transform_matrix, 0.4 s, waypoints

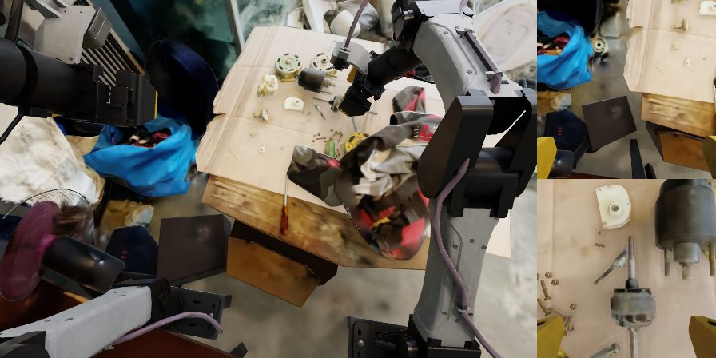R 515 -85 83, 11 54 -83, 98 -22 -1, 80. L 274 267 318, 44 -2 -90, -1 -100 1, 94. Camera 69 -10 618, 36 13 -92, 15 -99 -8
right matrix: 0.188 0.976 0.108 0.515 0.811 -0.216 0.543 -0.085 0.554 -0.015 -0.833 0.083; gripper: 0.080
left matrix: 0.896 -0.009 0.444 0.274 -0.002 -1.000 -0.017 0.267 0.445 0.014 -0.896 0.318; gripper: 0.094

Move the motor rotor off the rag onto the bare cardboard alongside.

right matrix: 0.176 0.979 0.107 0.518 0.799 -0.205 0.566 -0.077 0.575 -0.014 -0.818 0.084; gripper: 0.079
